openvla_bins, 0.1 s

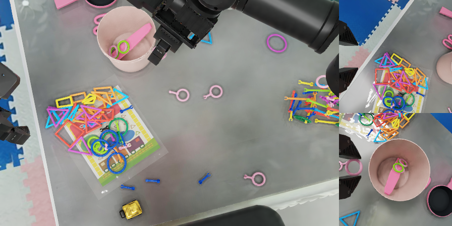R -21 -141 1011, -24 19 95, 55 -78 29, 32. L -330 24 932, 1 3 100, 76 65 -3, 41. Camera 1110, 0 -21 -98

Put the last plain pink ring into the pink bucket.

122 123 128 131 123 117 0 128 128 128 128 128 128 99
